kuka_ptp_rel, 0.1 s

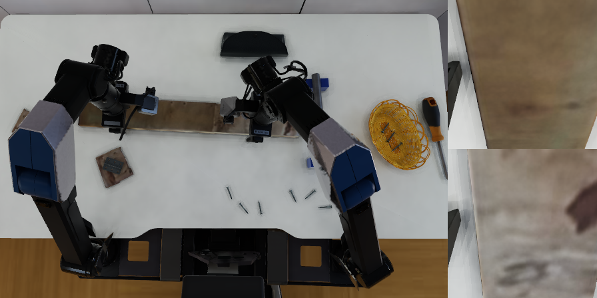R joints 33 135 -108 54 15 -54, 347 -58 13, 1 28 -96, 100 -3 0, 97. L joints -11 126 -94 58 0 81, 358 266 12, 0 0 -100, -100 3 0, 97. Camera 151 2 840, 14 1 -99, 3 -100 0

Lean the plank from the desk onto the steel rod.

R: PTP_REL {A1 0.02, A2 0.09, A3 0.26, A4 -0.35, A5 0.05, A6 0.14}
R: GRIP(58.0)
L: GRIP(58.2)
